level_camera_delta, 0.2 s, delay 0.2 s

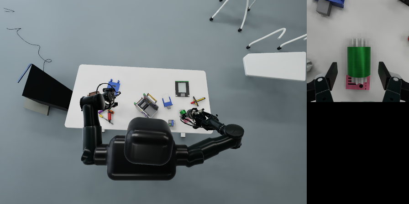R 271 1214 305, -17 94 29, 87 0 50, 68. L -354 1232 356, -25 97 -7, 96 25 9, 17. Camera 1283, 1 95 31, 100 -1 0

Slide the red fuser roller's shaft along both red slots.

R500500500 L535451520511473487483
